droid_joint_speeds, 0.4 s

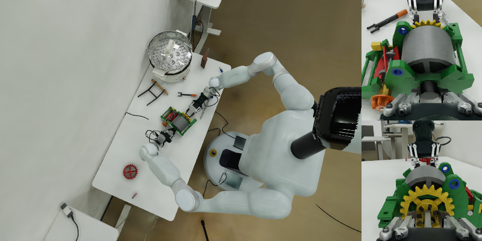R joints -24 40 -53 66 55 32 -38, 475 -116 48, 35 90 -26, 93 -36 -2, 35. L joints -1 -67 56 -44 -27 -17 69, 527 15 51, -22 -67 -71, -93 37 -7, 28. Camera 390 213 1336, 9 -21 -97, -93 -37 0

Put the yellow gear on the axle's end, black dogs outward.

[-0.09, 0.05, 0.18, -0.01, -0.10, -0.08, -0.02, 1.00, 0.00, 0.00, 0.00, 0.00, 0.00, 0.00, 0.00, 1.00]
